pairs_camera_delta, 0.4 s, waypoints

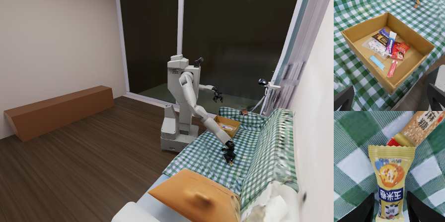R 631 510 1580, 13 90 42, 93 -26 26, 40. L 735 -127 2203, 10 86 -49, -98 0 -21, 89. Base. Camera 1154, 0 -90 -43

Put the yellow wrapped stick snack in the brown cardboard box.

R: position x=+6 y=-60 z=-13 rotation rx=+1.0 ry=+0.6 rz=+0.8 grip=-1 | L: position x=+0 y=+0 z=+0 rotation rx=+0.0 ry=+0.0 rz=+0.1 | base forward=+0 left=+0 turn_left=+0.0
